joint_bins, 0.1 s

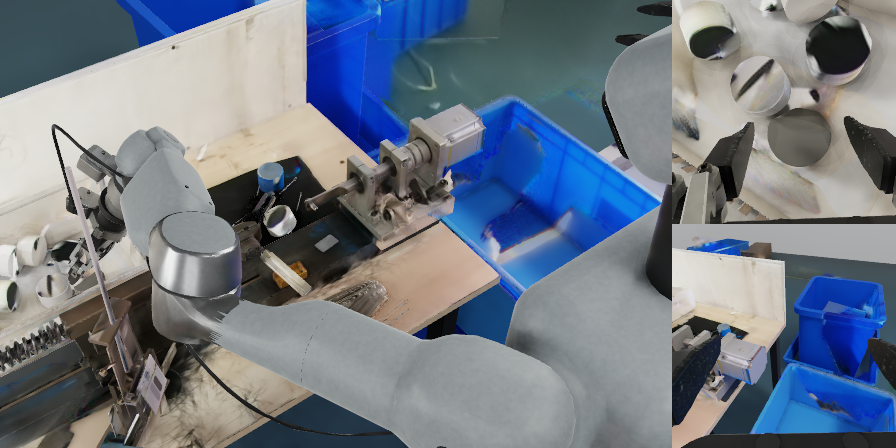R joints -115 36 107 112 67 -35 -42, 420 -457 392, 89 36 -27, 38 -93 -1, 100. L joints -25 -67 81 -40 -145 28 -57, 753 369 55, 32 38 -87, 51 -84 -18, 65. Camera -205 541 1077, 56 -40 -72, -58 -81 0

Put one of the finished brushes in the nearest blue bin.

128 128 128 128 128 128 128 255 122 130 126 121 127 127 124 166
